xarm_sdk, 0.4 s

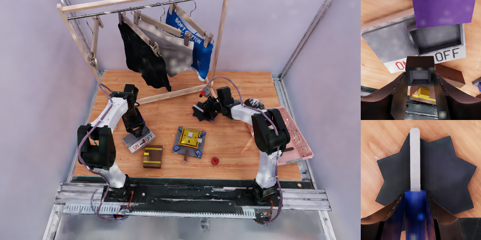R 441 -82 29, 46 59 -67, 78 -62 -1, 26. L 284 271 92, 9 3 -100, 42 -91 1, 33. Camera -165 40 956, 51 2 -86, 2 -100 -1
right.set_servo_cartesian([441.0, -81.8, 29.5, -179.4, -48.2, 51.0])
right.set_gripper_position(250)
left.set_servo_cartesian([283.6, 270.6, 92.3, 179.7, -5.3, 24.6])
left.set_gripper_position(324)

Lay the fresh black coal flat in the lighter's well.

right.set_servo_cartesian([445.9, -77.8, 28.7, -180.6, -47.7, 50.5])
right.set_gripper_position(0)
left.set_servo_cartesian([310.7, 264.0, 92.7, 179.8, -9.4, 38.3])
left.set_gripper_position(0)
